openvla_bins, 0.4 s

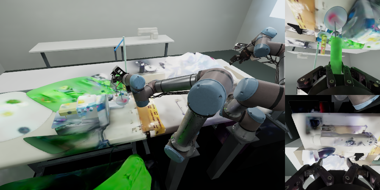R 749 -255 1113, -11 42 90, -97 14 -18, 87. L -176 -130 979, -51 -21 84, -84 33 -43, 37. Camera 1048, 0 -79 -61

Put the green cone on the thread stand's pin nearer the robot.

128 128 128 128 128 128 254 128 156 150 128 128 128 0
